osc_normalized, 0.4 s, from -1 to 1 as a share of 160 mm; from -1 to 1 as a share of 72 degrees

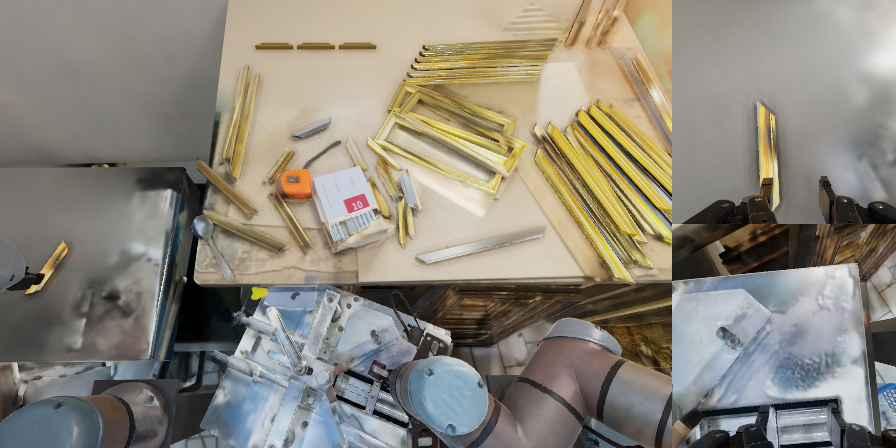R 64 -125 34, 0 1 -100, -46 -89 -1, 48. L 284 641 35, 15 -7 -99, -42 -91 0, 40. Camera 79 0 757, 40 -1 -92, -1 -100 1

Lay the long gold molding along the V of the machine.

[0.584, -0.410, 0.081, -0.002, 0.006, -0.228, 0.13, 0.000, 0.013, -0.004, 0.000, 0.002, 0.005, 0.05]
